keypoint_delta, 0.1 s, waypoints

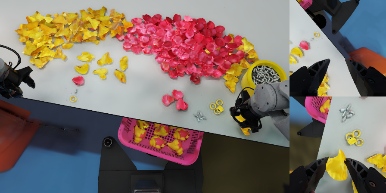R 363 790 180, -1 100 0, -10 0 100, 50. L -452 721 266, 0 100 0, -77 -1 -63, 43. Camera 853, -1 95 32, 100 1 0

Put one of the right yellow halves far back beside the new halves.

R481500512495499541504499456 L500500500504501503497500497
